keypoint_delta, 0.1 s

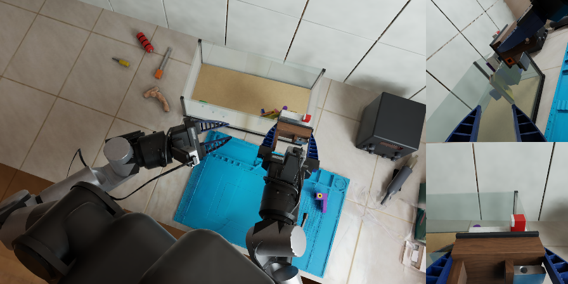R 205 894 273, 25 23 94, 97 0 -26, 88. L 32 916 286, 96 4 28, 20 60 -78, 33. Camera 1055, 0 96 27, 100 0 0

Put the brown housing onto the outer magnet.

R500503501541499489462497511 L500500500499497504501502497
